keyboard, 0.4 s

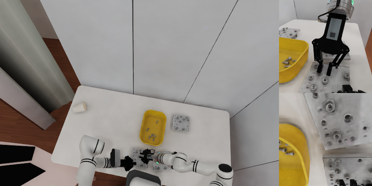R 44 1293 221, -57 79 22, -24 9 -97, 16. L 1 1306 173, 81 58 6, 7 0 -100, 0. Camera 1359, 2 89 46, 100 -2 0

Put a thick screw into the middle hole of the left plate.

R> d29 r18 w50 i8 q16 l16 x1 L> d9 r10 w1
